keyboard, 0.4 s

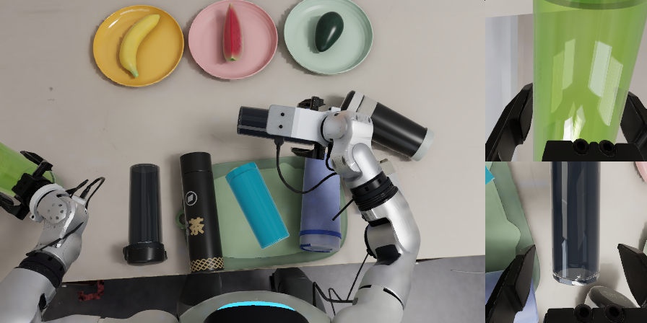R 105 847 303, -39 86 33, 14 -30 94, 75. L -413 807 206, -78 34 53, -55 3 -83, 72. Camera 939, 0 96 27, 100 0 0

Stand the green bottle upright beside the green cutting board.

R> x1 L> a1 f13 s1 x40
